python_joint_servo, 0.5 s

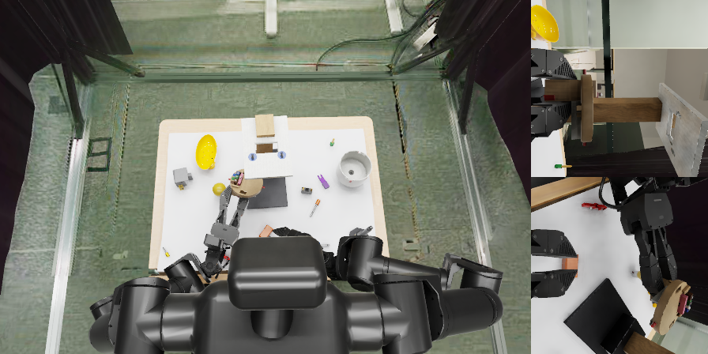R joints -7 -59 65 -136 -38 32 -20, 248 -29 88, 42 57 -71, 82 -57 4, 17. L joints 2 35 -57 -82 11 -43 40, 389 86 146, 96 -26 7, -27 -96 0, 28. Camera 3 16 1334, 34 -1 -94, -2 -100 1
right.servo_j([-0.119, -1.032, 1.126, -2.379, -0.669, 0.561, -0.357])
right.gripper.move(0.017)
left.servo_j([0.027, 0.612, -0.992, -1.440, 0.190, -0.749, 0.701])
left.gripper.move(0.028)

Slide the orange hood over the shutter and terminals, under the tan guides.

right.servo_j([-0.105, -0.974, 1.120, -2.293, -0.673, 0.529, -0.350])
right.gripper.move(0.018)
left.servo_j([0.028, 0.614, -0.991, -1.439, 0.190, -0.749, 0.701])
left.gripper.move(0.014)
